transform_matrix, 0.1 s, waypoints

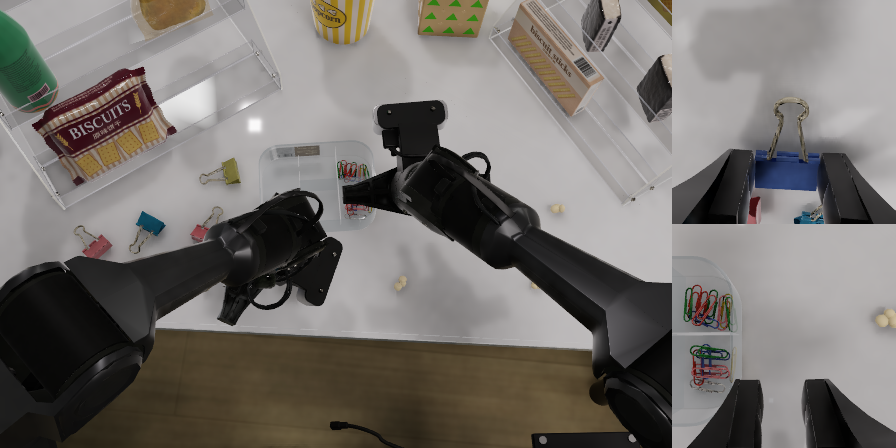R 352 -67 82, 42 5 -91, 12 -99 0, 18. L 269 131 17, 11 33 -94, -95 32 0, 31. Camera 7 6 850, 36 1 -93, 4 -100 0
right matrix: 0.901 0.120 0.416 0.352 0.109 -0.993 0.050 -0.067 0.419 0.000 -0.908 0.082; gripper: 0.018
left matrix: -0.301 -0.947 0.112 0.269 -0.887 0.321 0.332 0.131 -0.350 0.000 -0.937 0.017; gripper: 0.031

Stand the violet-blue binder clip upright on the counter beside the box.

right matrix: 0.903 0.120 0.413 0.352 0.110 -0.993 0.049 -0.066 0.416 0.002 -0.909 0.082
left matrix: -0.303 -0.946 0.112 0.268 -0.889 0.323 0.324 0.131 -0.343 -0.001 -0.939 0.025; gripper: 0.028
